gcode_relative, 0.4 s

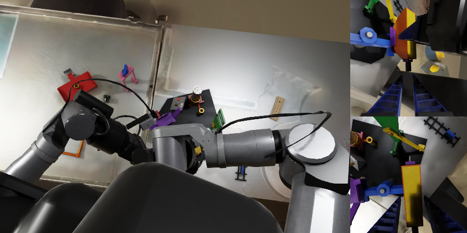R 229 -6 149, 21 -16 -96, -62 -79 0, 46. L 179 66 166, -3 -78 -62, -43 -56 71, 21. Camera 140 -1 973, 23 9 -97, 35 -94 0

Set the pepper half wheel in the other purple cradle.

T1 G91 G1 X7.0 Y-16.3 Z36.0 A-0.1 B0.1 C-0.2 S46.4
T2 G91 G1 X0.6 Y7.2 Z5.3 A0.0 B0.0 C0.0 S21.0
